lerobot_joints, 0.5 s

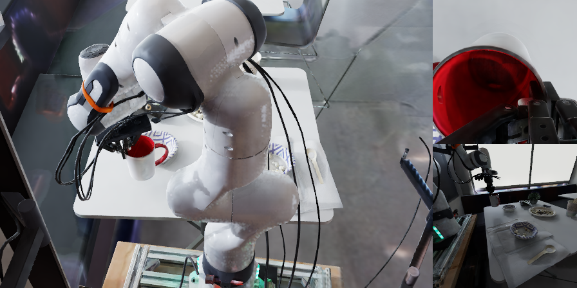R joints 4 -7 48 -149 1 143 21, 281 321 157, 4 -6 -100, -51 86 -8, 6. Camera -565 -30 1063, 71 8 -70, 13 -99 1
{"j1.pos": 3.7, "j2.pos": -7.2, "j3.pos": 47.5, "j4.pos": -149.4, "j5.pos": 1.2, "j6.pos": 143.3, "j7.pos": 20.7, "grip.pos": 7}

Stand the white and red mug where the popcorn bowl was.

{"j1.pos": 2.5, "j2.pos": -6.3, "j3.pos": 45.4, "j4.pos": -149.1, "j5.pos": 0.3, "j6.pos": 143.9, "j7.pos": 18.3, "grip.pos": 0}
